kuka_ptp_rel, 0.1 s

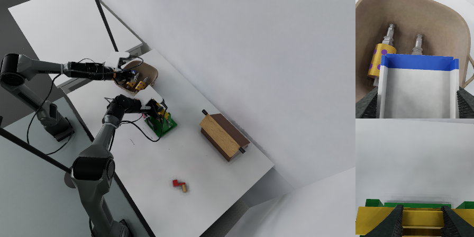R joints 50 116 -92 -45 48 70, 410 17 159, 72 4 -70, 6 -100 0, 36. L joints -22 89 -62 41 43 -88, 386 250 167, 57 28 -77, 61 -77 17, 60. Camera 187 -437 902, 30 41 -86, 80 -60 -1

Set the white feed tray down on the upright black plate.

R: PTP_REL {A1 0.13, A2 -0.16, A3 0.02, A4 -0.27, A5 -0.18, A6 -0.16}
R: GRIP(29.0)
L: PTP_REL {A1 0.06, A2 0.01, A3 -0.17, A4 -0.09, A5 0.02, A6 0.14}
L: GRIP(47.4)
